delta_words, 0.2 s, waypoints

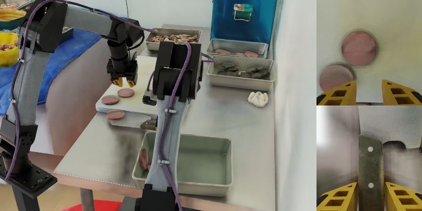R 9 660 970, -47 87 11, 27 2 96, 28. L -111 599 1144, 10 94 31, 99 -5 -16, 26. Camera 687, 0 52 86, 100 0 0

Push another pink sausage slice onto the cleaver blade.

R up 1 near 1 tipaway 0 close 28 L left 16 down 23 away 20 tipnear 3 ccw 13 tipleft 3 close 2
